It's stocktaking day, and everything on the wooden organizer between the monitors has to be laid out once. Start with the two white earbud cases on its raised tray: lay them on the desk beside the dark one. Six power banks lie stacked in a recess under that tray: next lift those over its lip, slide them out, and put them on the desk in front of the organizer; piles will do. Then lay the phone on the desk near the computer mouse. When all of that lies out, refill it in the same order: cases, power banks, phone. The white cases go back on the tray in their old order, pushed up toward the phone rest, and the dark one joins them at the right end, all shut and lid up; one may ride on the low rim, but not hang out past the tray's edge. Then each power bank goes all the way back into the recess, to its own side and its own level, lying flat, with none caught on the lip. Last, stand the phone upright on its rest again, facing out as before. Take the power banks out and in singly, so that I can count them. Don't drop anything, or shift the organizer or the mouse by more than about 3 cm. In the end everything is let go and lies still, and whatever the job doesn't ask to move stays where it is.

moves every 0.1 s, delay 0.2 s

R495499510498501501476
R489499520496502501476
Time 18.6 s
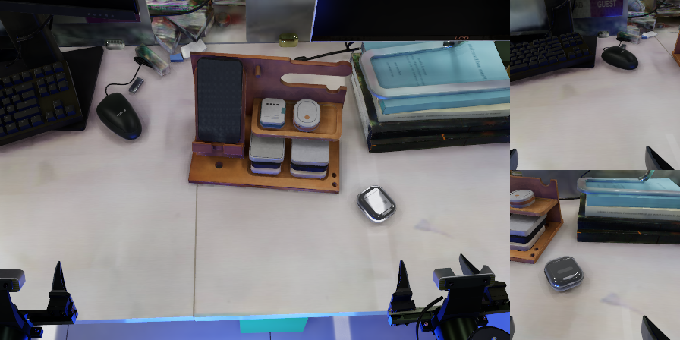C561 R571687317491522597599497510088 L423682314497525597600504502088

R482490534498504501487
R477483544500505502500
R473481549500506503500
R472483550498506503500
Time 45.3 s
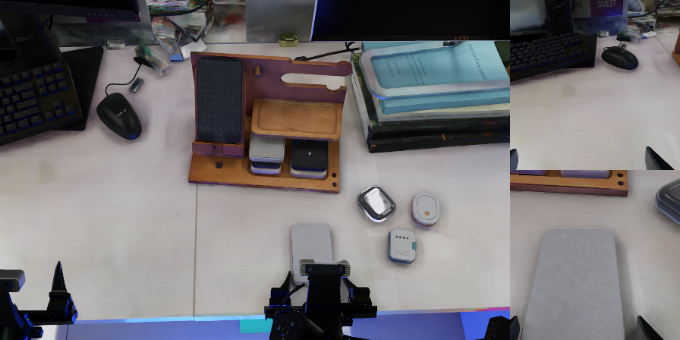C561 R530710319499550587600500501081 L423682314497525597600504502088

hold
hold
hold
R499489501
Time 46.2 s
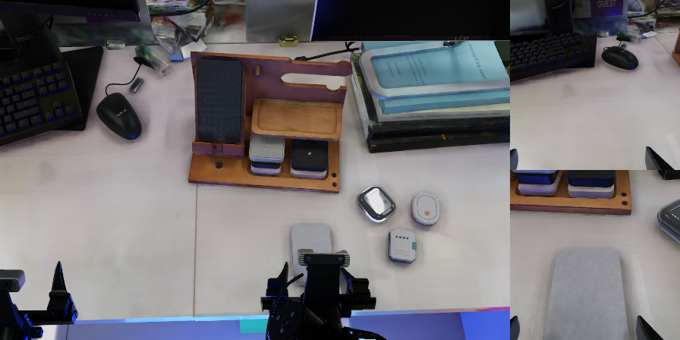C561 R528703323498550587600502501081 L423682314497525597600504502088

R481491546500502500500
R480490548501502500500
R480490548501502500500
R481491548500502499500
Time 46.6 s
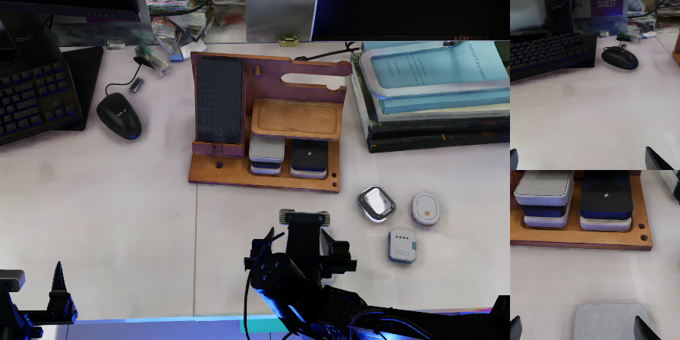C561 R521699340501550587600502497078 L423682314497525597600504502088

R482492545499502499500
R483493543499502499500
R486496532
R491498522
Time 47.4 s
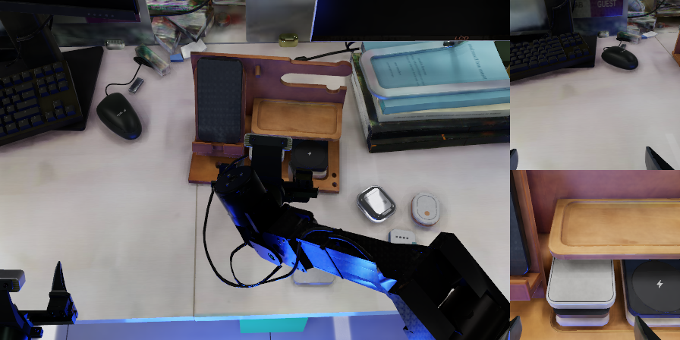C561 R510695364505549587600501494078 L423682314497525597600504502088

R500508505499501500491
R501516510499500500491
R502516513499500500495
R501509515
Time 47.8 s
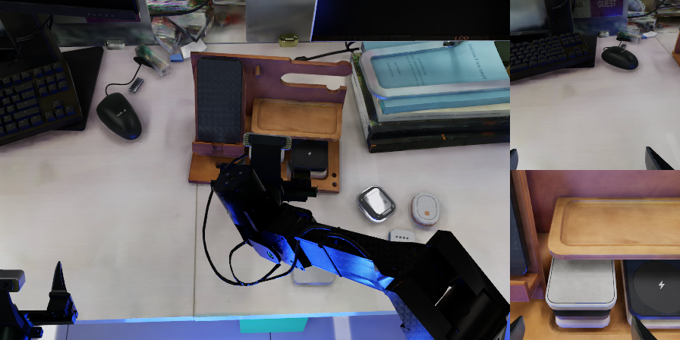C561 R510698366506551586600501493070 L423682314497525597600504502088

R499503515
R499502515
R499501510
R499500505
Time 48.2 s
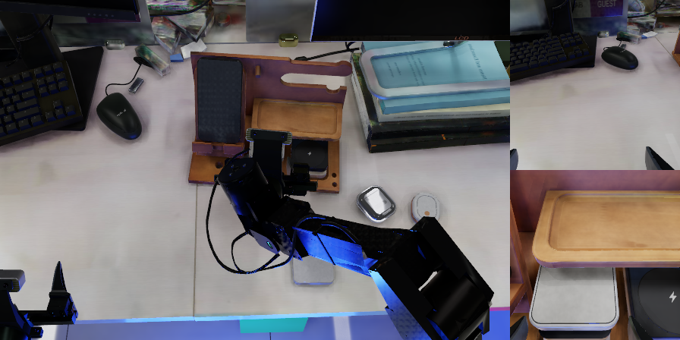C561 R511701371506551586600501493069 L423682314497525597600504502088

R498499502501500500473
R499499501501500500473
R499499501501500500480
R499499501501500500480
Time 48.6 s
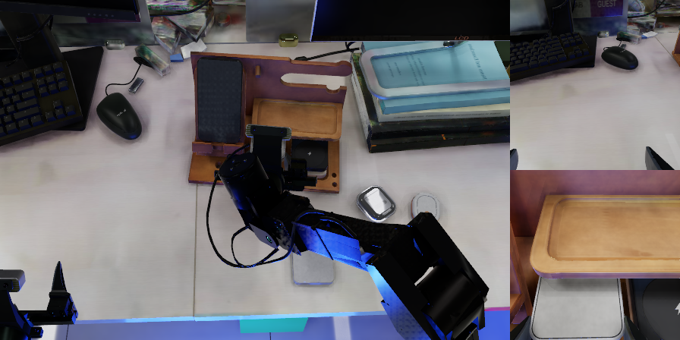C561 R511701372506551586600501493063 L423682314497525597600504502088

R499499500501500500480
R500495500
R501490500
R501491500
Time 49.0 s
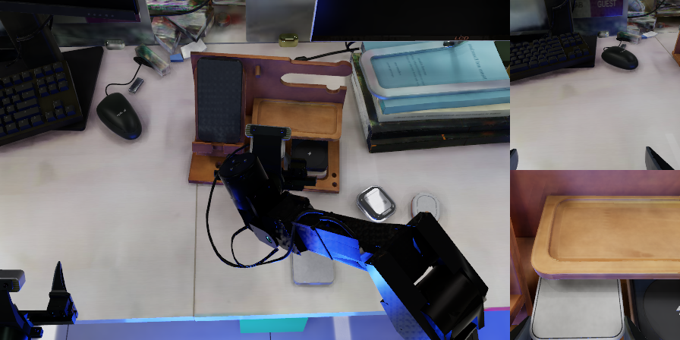C561 R511701372505550586600501493063 L423682314497525597600504502088

R500492500
R500492501
R500492501
R500492501
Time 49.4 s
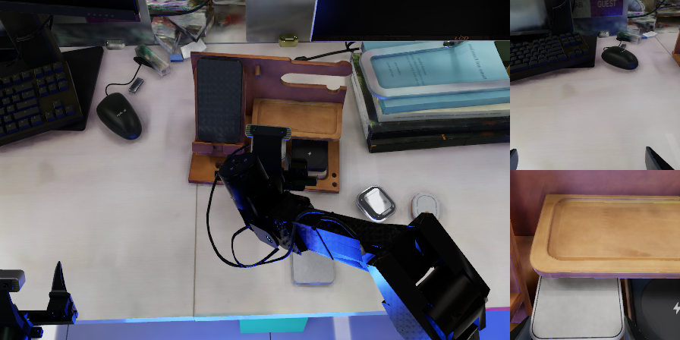C561 R511701372506551586600499494063 L423682314497525597600504502088

R499492501
R499494501
R500496501
R500498501
R500498500
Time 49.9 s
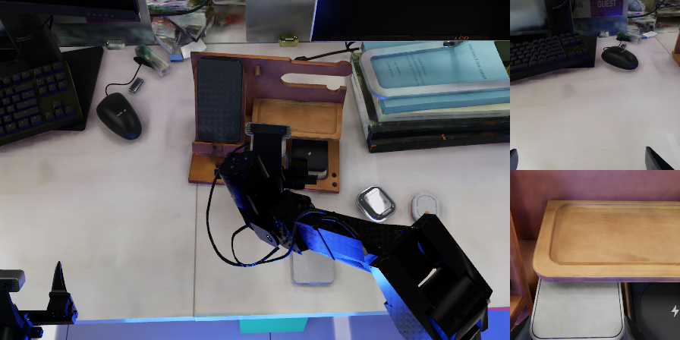C561 R511699372505551586600500494063 L423682314497525597600504502088

hold
hold
hold
hold
R500499489500502501490
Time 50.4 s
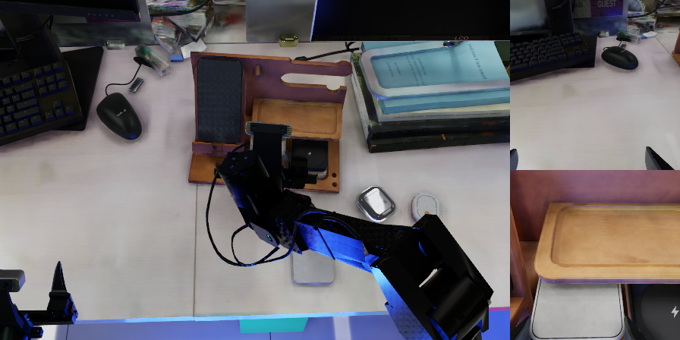C561 R511699372505550586600500494063 L423682314497525597600504502088

R499499477
R498501462
R498504455
R497504450
R497505447500501499490
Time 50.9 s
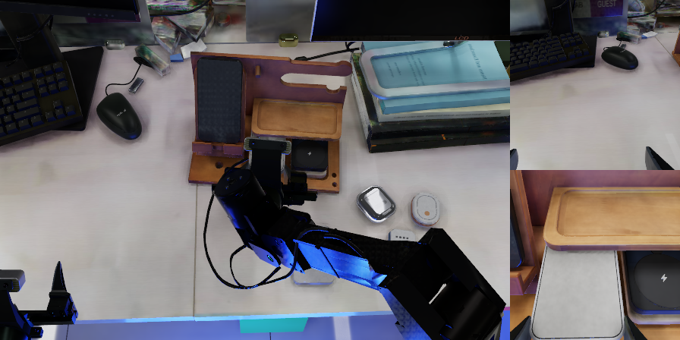C561 R510698360505550586600501493063 L423682314497525597600504502088

R494510445500496499490
R491515446499491499490
R488517452499487499490
R486516457500486499490
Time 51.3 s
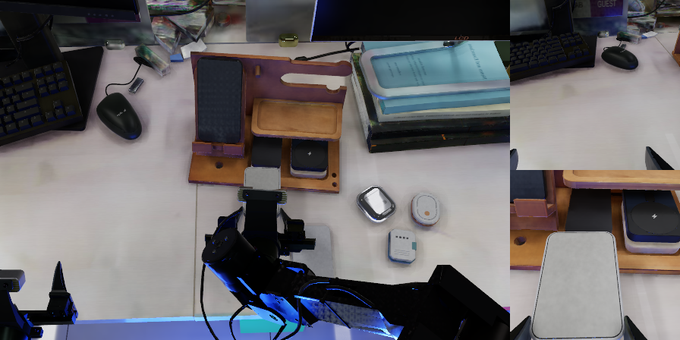C561 R507701338499550586600500501063 L423682314497525597600504502088

R489515470500489499490
R493515480500492499490
R498516491500496499490
R500519495
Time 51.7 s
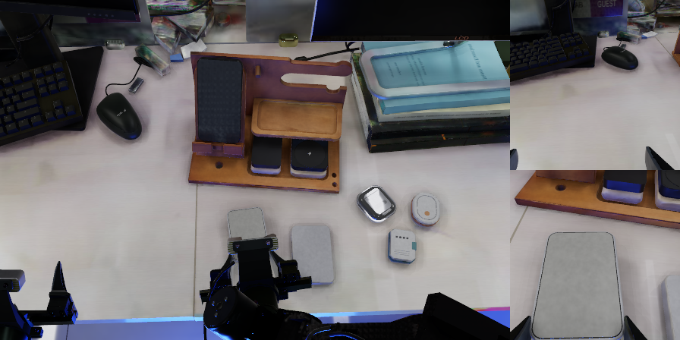C561 R503705325487550586599500515063 L423682314497525597600504502088

R501515498
R501509499
R501505499499499499515
R502506498498499499515
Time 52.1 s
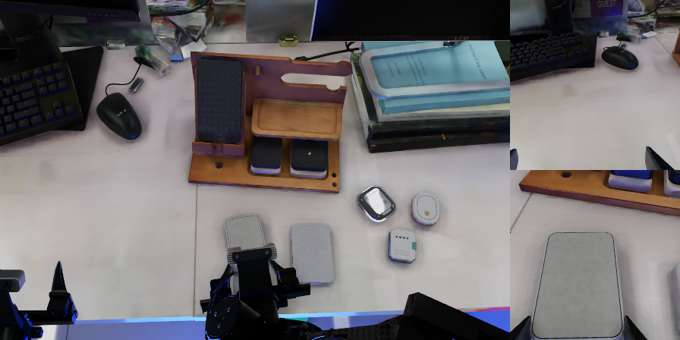C561 R502709325486549586599500516063 L423682314497525597600504502088

R502507498498500498512
R503508498498500498500
R503507498498499498500
R502505498
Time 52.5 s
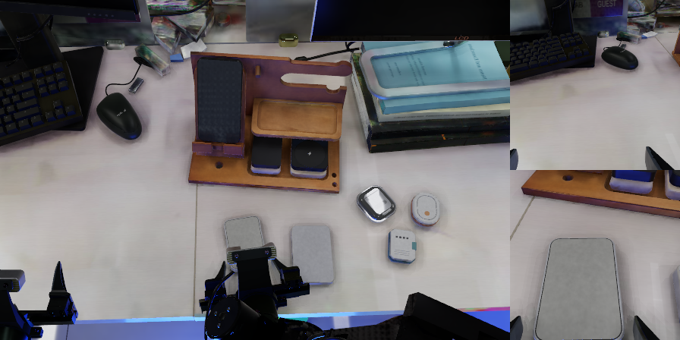C561 R502709325486549586599500516077 L423682314497525597600504502088

R500503499
R499501500
R498499500499499501500
R498498500
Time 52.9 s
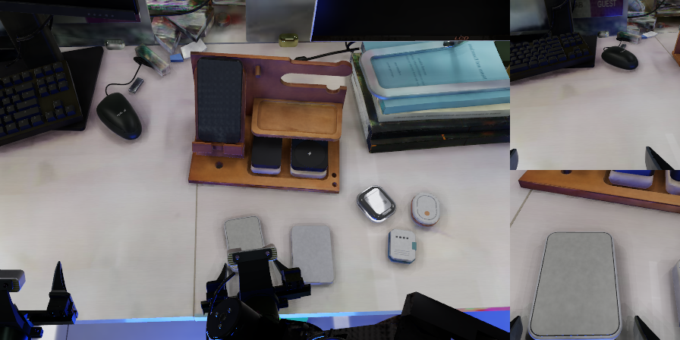C561 R503710324486550585599500517077 L423682314497525597600504502088

R498498500
R499498501
R499498501
R499498501
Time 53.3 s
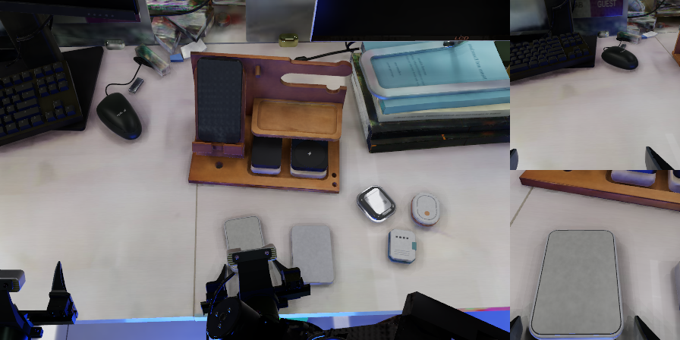C561 R503710324485551585598500518077 L423682314497525597600504502088

R499498500
R499498500
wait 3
R499490501
R499480501
R504481507501501500500
R510490511500502498500
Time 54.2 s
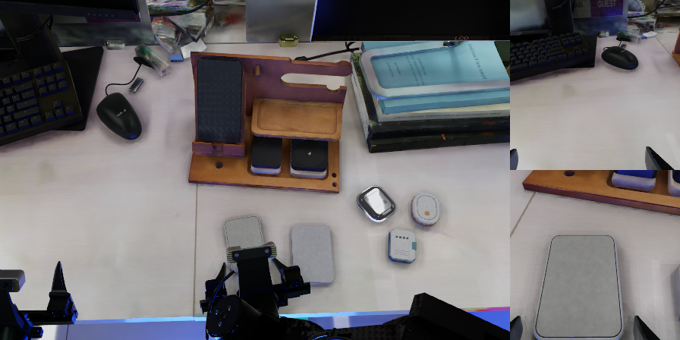C561 R502705325484550585598502518077 L423682314497525597600504502088

R519495523499504498505
R524496531499505499505
R530496538500507499500
R530495540500507499500
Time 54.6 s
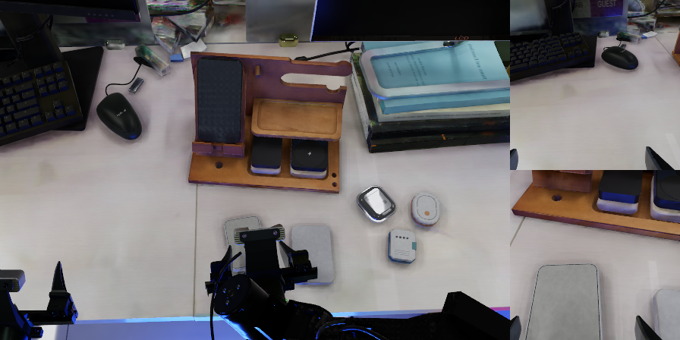C561 R508702333489551586599501512081 L423682314497525597600504502088

R531494542501507500500
R532495542500507500500
R530497540500507499500
R527497537500506499500
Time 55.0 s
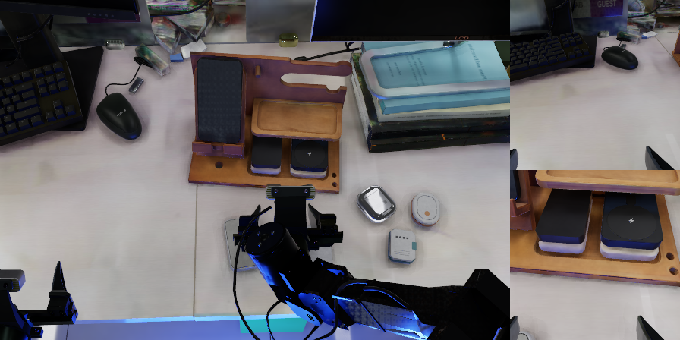C561 R521700350499550587600502500081 L423682314497525597600504502088

R520499527500504499500
R514499520500503500500
R505501510
R501502503
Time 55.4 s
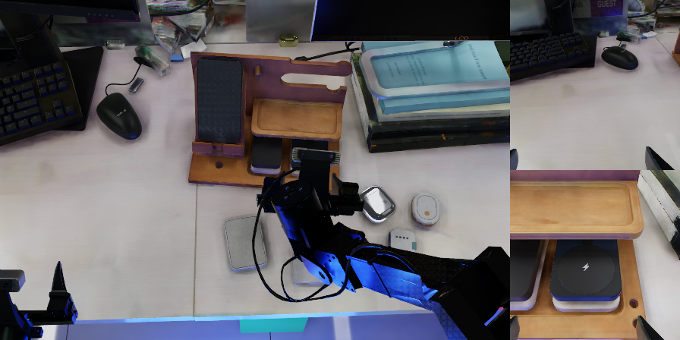C561 R529698361506550587600501493081 L423682314497525597600504502088

R499502500
R499502500
R499502500
R499502500
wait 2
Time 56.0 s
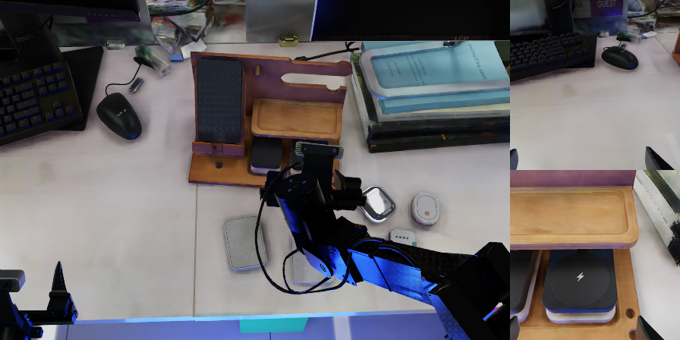C561 R530698362506550587600501492081 L423682314497525597600504502088

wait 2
R500507507500499500496
R501515515
R502514518
R503508518
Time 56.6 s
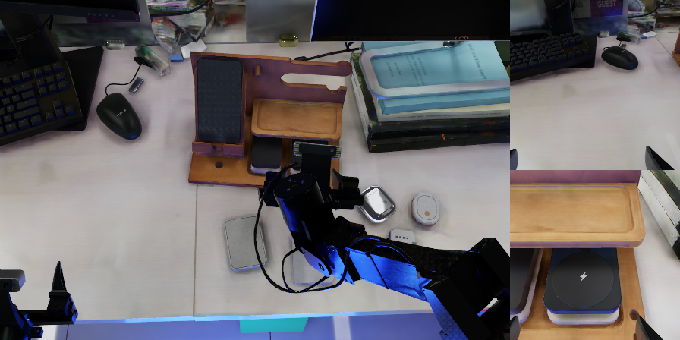C561 R529702365505550586600501494078 L423682314497525597600504502088

R501503517
R502503515
R502502510
R502500505
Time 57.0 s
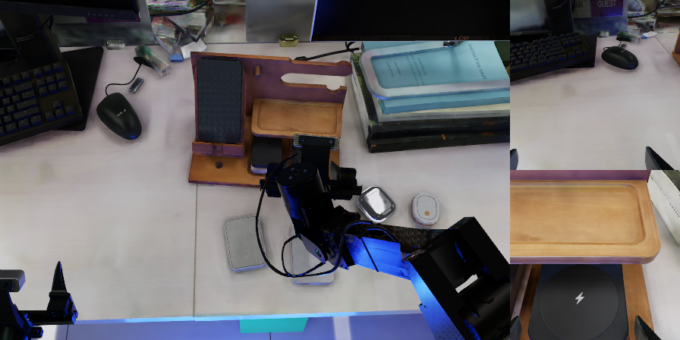C561 R530705371505550586600501493078 L423682314497525597600504502088

R501499502500500500468
R501500501500500500468
R501500501500500500480
R501500501500500500480
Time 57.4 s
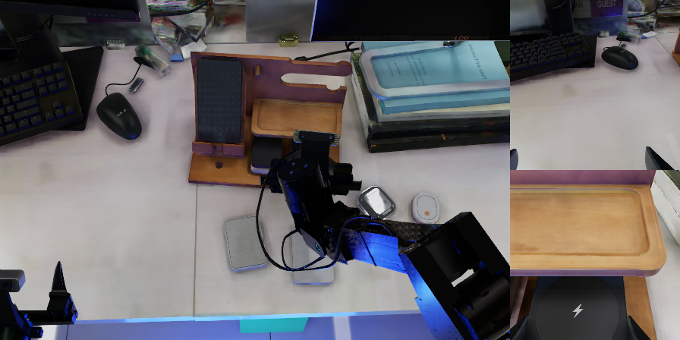C561 R530705372505550586600501494067 L423682314497525597600504502088

R501500501500500500480
R501495500
R501490500
R502488500
R502486501
R501487502
R500488503503502501490
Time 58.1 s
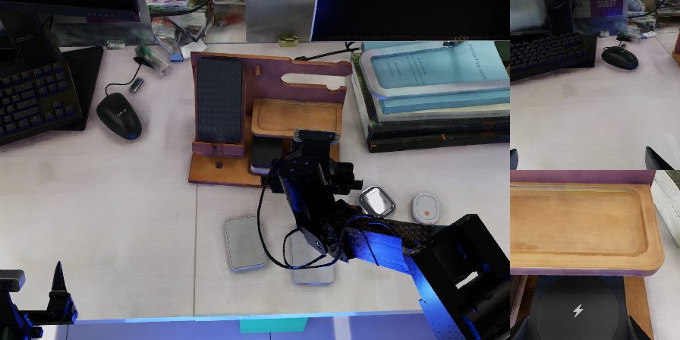C561 R531704371505553585600500495067 L423682314497525597600504502088

R500489503503502501490
R500489503503501501490
R500490503503501501490
R500490503504501501490
